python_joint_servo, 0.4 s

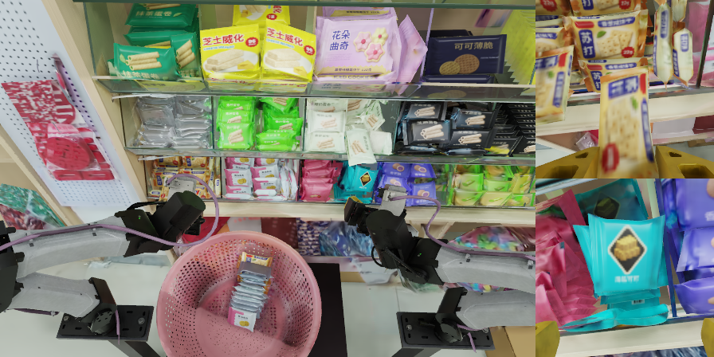R joints 57 64 22 12 48 37, 259 -229 145, 94 8 -33, 0 -97 -23, 79. L joints -54 68 36 -19 -36 -36, 248 221 123, 78 -7 -63, -9 -100 -1, 30. Camera -263 14 954, 59 1 -81, 2 -100 0
right.servo_j([0.995, 1.113, 0.384, 0.207, 0.842, 0.650])
right.gripper.move(0.079)
left.servo_j([-0.949, 1.188, 0.630, -0.333, -0.632, -0.623])
left.gripper.move(0.030)

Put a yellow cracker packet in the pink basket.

right.servo_j([0.896, 1.224, 0.411, 0.374, 0.729, 0.567])
right.gripper.move(0.077)
left.servo_j([-1.187, 1.163, 0.643, -0.596, -0.715, -0.921])
left.gripper.move(0.026)
